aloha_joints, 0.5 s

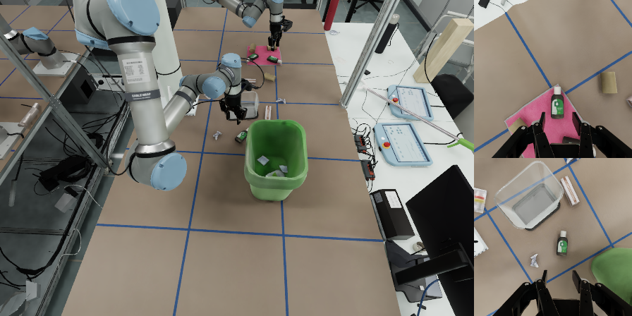R joints 35 -78 125 -100 111 4, 358 -308 156, 1 -6 -100, 85 -52 4, 59. L joints -56 -112 -89 -107 -125 -17, 590 404 105, 9 -6 -99, -53 -85 0, 61. Camera 425 -1125 1021, -4 57 -82, 100 5 -1
[-0.975, -1.950, -1.552, -1.873, -2.174, -0.303, 0.69, 0.608, -1.364, 2.176, -1.752, 1.937, 0.073, 0.67]

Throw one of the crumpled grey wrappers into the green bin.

[-0.975, -1.950, -1.552, -1.873, -2.174, -0.303, 0.69, 0.342, -1.509, 2.100, -1.410, 1.800, 0.182, 0.66]
